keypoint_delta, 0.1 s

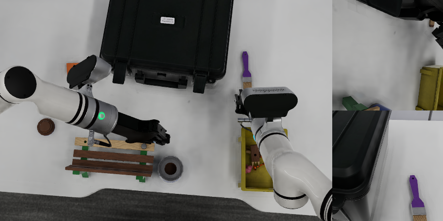R 196 938 261, -2 75 67, 100 -1 4, 39. L -8 858 146, 72 68 -14, 69 -71 11, 11. Camera 975, 0 97 23, 100 0 0

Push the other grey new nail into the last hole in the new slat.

R500500500 L470509500491511506506492499
